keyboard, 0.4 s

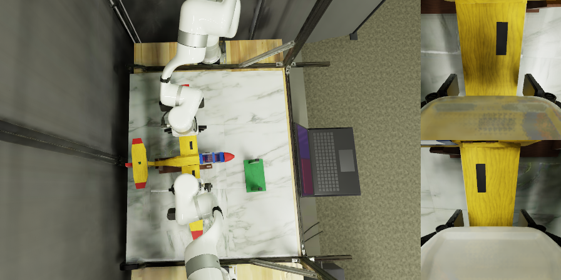R -98 1150 236, 0 100 3, -100 1 -9, 88. L -74 1152 -5, 0 100 -4, 100 0 9, 88. Camera 1284, 0 98 17, 100 0 0

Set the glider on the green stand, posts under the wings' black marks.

R> f4 L> f5 s1
